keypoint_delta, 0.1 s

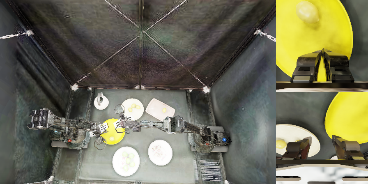R -114 1182 342, -16 92 36, -91 0 -41, 52. L -255 1236 278, 34 94 5, -86 33 -39, 0. Camera 1252, 0 89 45, 100 0 0

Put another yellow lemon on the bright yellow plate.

R503496533522501495507503509 L494505498492503500492504500
